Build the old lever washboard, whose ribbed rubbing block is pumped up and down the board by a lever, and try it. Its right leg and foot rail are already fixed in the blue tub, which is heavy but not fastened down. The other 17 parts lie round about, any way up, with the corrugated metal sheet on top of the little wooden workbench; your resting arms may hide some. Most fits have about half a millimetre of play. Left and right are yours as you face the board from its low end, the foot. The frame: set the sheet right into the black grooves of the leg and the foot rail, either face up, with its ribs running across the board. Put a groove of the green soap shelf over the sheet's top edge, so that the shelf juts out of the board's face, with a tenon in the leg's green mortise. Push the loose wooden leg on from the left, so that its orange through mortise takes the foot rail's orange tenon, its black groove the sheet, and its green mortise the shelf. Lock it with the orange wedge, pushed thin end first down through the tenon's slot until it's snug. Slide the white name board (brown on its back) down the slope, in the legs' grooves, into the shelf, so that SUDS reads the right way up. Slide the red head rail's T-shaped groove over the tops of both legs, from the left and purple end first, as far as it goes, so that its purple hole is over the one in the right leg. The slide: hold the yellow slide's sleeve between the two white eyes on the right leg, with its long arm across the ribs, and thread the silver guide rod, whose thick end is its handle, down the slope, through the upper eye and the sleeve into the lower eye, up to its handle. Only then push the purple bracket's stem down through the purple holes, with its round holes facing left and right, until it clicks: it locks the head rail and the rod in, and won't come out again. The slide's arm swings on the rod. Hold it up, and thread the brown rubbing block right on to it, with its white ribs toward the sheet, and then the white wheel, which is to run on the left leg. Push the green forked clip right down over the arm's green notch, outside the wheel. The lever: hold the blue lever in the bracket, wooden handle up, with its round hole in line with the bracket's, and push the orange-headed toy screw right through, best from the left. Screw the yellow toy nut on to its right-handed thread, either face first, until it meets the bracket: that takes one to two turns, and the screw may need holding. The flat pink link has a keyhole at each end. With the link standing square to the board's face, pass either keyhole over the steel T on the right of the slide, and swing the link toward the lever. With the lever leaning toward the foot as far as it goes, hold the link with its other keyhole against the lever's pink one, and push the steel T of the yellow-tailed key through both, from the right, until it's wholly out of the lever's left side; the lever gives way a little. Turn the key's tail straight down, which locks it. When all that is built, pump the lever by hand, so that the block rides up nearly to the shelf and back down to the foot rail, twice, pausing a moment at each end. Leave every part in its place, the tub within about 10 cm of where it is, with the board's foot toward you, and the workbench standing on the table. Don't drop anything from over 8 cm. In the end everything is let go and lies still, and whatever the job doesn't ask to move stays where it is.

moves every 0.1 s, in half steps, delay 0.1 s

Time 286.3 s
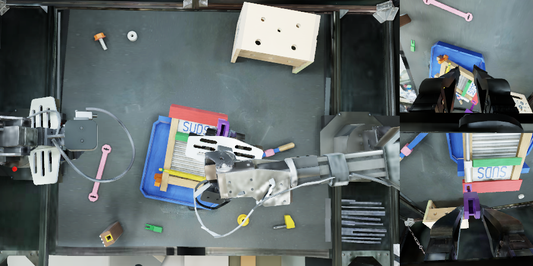C587 R515664260506593536402499521025 L439650251525597496493506600019

L488520496509510502500
L489520494509510502500
L490520497509508502500
L493518496509508502500
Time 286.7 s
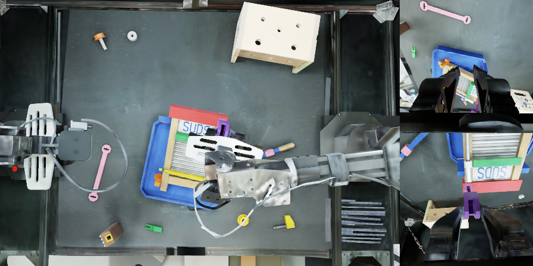C587 R515664260506593536402499521025 L437651250526597498499502600019

L497514500505504504500
L500514503
L501514506
L501514506
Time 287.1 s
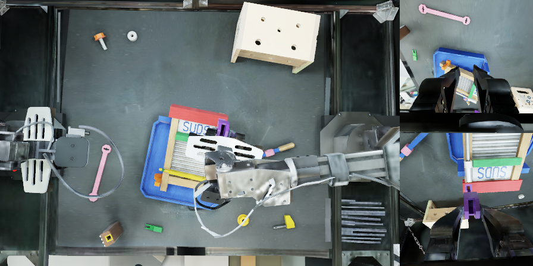C587 R515664260506593536402499521025 L437651249526596499501501600019

L501514506
L502512504
L502508504
L500504503
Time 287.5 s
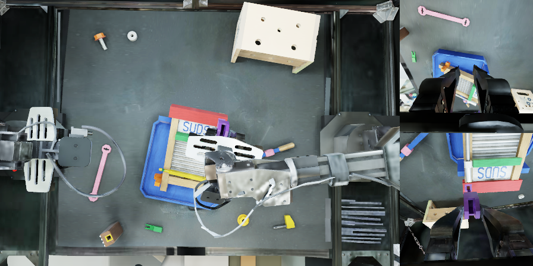C587 R515664260506593536402499521025 L437653249524597499501500600019

L500500503
hold
hold
hold
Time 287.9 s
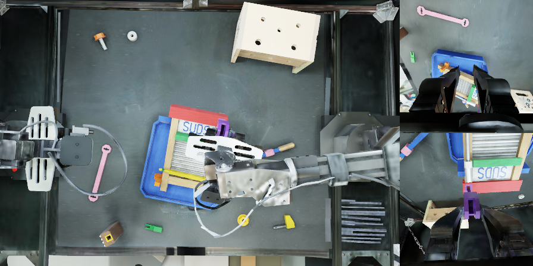C587 R515664260507593536402499521025 L437653250524597499501500600019

hold
R500504500497500500490
R499510502496498499490
R499514504
R502516507
R505512504
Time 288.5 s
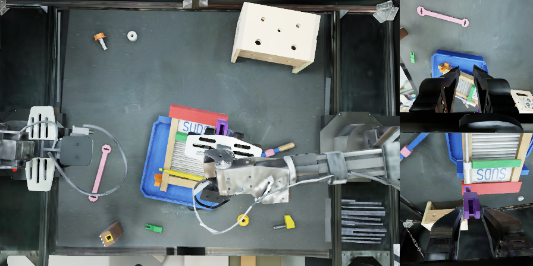C587 R515665261506594534402499520025 L437653250524597499501500600019

R504508501
R503504500
R503504500
R503504500
R504504501
hold
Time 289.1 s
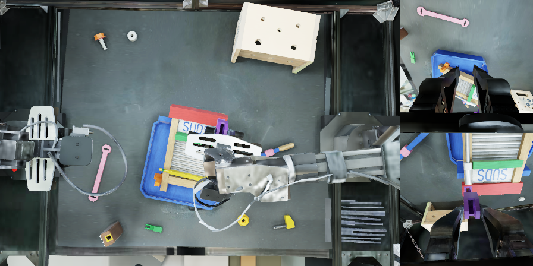C587 R515666261507594534402499520025 L437653250524597500501500600019

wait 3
R500502500
R500504500
R500508503
R500508503
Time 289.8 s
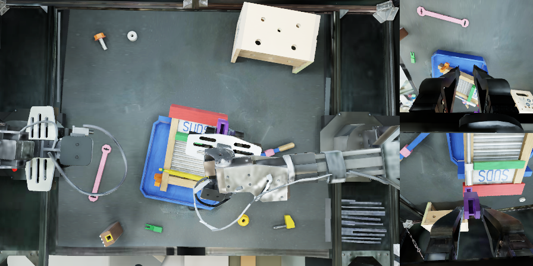C587 R515667261507594534402500520025 L437653250524597500501500600019

R501510506
R502514507
R501512506
R501512506
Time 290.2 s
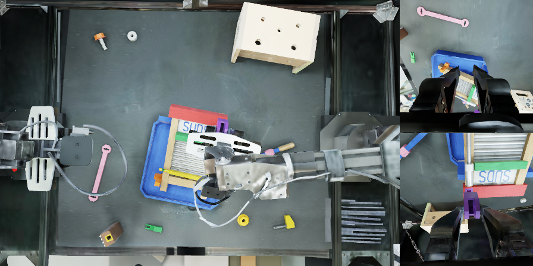C587 R515669262507594534402500520025 L437653250524597500501500600019

R501514506
R501512506
R499512504
R501514506
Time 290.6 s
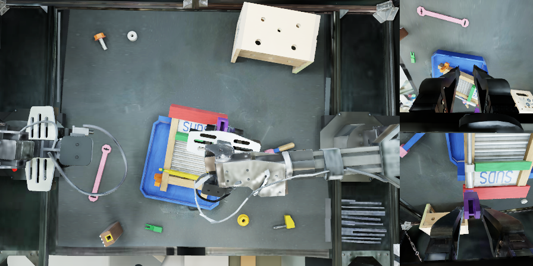C587 R516671263507594534402500520025 L437653250524597500501500600019

R501514506
R501516506
R501516506
R501514506
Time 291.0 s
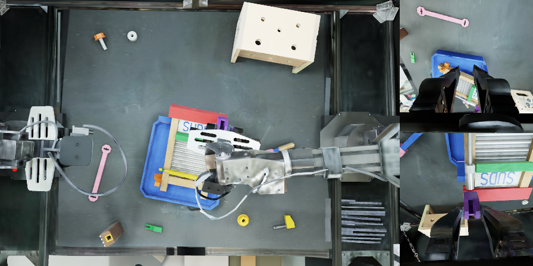C587 R516673264506594534402500520025 L437653250524597500501500600019

R501516506
R501516506
R501514506
R502516504
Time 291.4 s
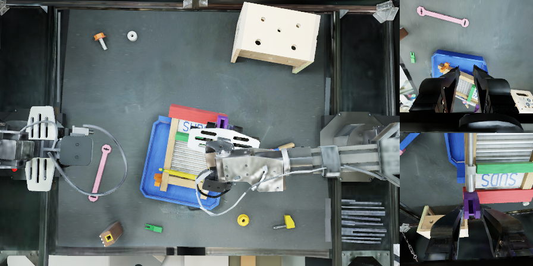C587 R516675264506594534402500519025 L437653250524597500501500600019

R501520506
R499520507
R501524508
R502522507
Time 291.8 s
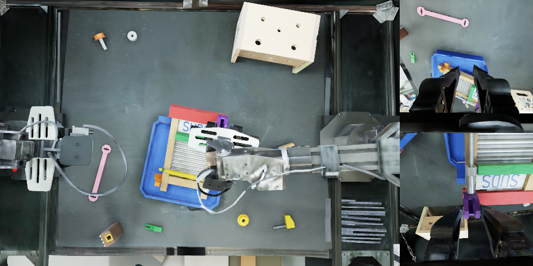C587 R516677265506594534402499519025 L437653250524597500501500600019

R501520508
R500500500500500500490
hold
hold
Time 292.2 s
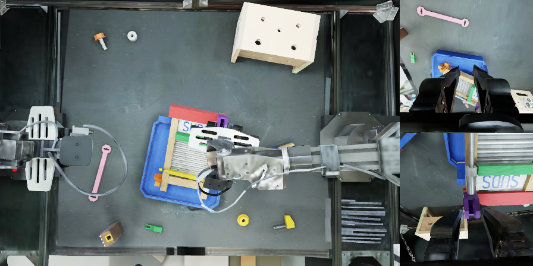C587 R516677265506594534402499519025 L437653250524597500501500600019

hold
R502504501
R502504501501502496490
R502510504
R502516507
R502516507
R502516507
R502514507
R502516507
R502516507
R502514504
R502514507
R502514507
R502514507
R500508503
R503500500
R504500501501502498514
R502500501500500500508
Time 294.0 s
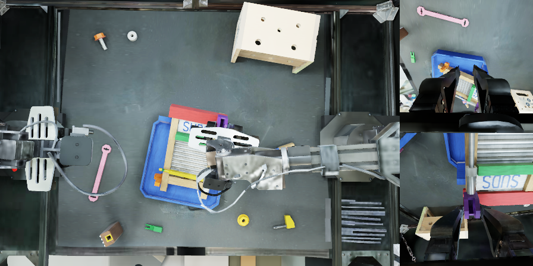C587 R516677265506594534402499519025 L437653250524597500501500600019

R502502501501502498506
hold
hold
hold
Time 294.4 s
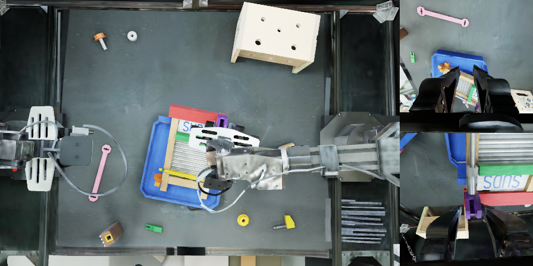C587 R516677265507594534402500519032 L437653250524597500501500600019

hold
hold
hold
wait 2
R498490496 L496516489501514508534
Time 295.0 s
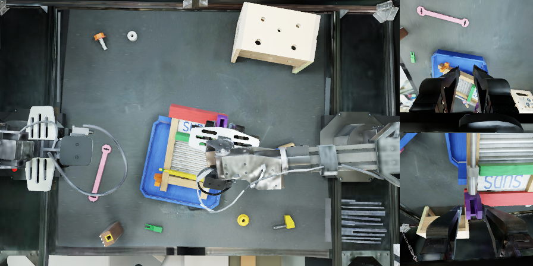C587 R517677265507593535402500520032 L437653250524597500501500600019

R498482493 L492530478501528514534
R496474489 L487540469501538521521
R496472486 L482546465499542523500
R495468483 L479550465498542524500
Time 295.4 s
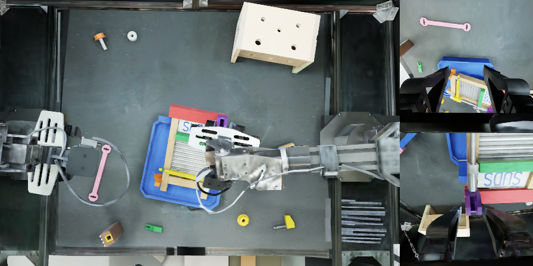C587 R517675265509593535402501521032 L436657246516599496520501598052

R494466482 L480550468497540526500
R508464481494492508500 L480546468495542525500
R523464478491490511500 L478544469495542525500
R549466475486484520500 L478542469494540523500
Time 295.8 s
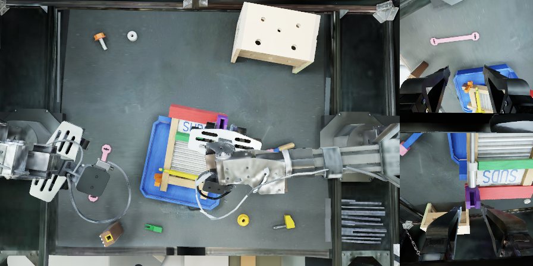C587 R517670263506594533402499520032 L434664241502600492543507590052

R571472473484480523500 L477538471494538523500
R559482476485482519500 L482528478495528519500
R562494478485482519500 L481526479493526518500
R571506476484480520500 L482528478493528518500
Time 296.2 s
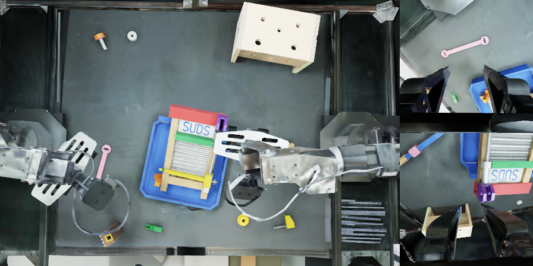C587 R528667260492596525401489511032 L432668237489599489558515580052

R567506478485482519500 L484524479493526515500
R566516479484482520500 L484524479493528515500
R572528479482482519500 L482524478490530515500
R566530482484484520500 L484522479490528515500
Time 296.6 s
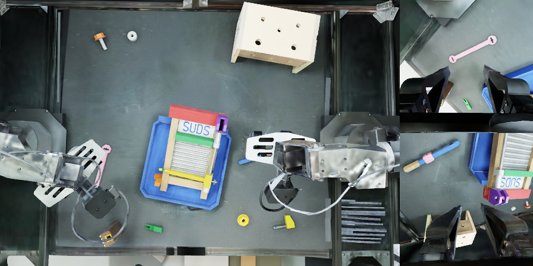C587 R540668256477596514403477501032 L431671234480597487569523568052

R565538483485484519500 L484522479489526517500
R565546481483484517500 L484520479489526517500
R568552480483484517500 L485518477489526514500
R544538487488492511500 L487518474486532514500
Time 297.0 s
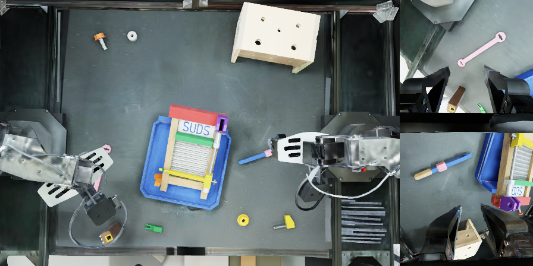C587 R551674254464593503407465493032 L429675232470594485576533555052

R522522492493498505500 L490518471482536516500
R507514495 L493520468479538516500
R504512495 L494518467476538517500
R503512497 L495518465476538517500
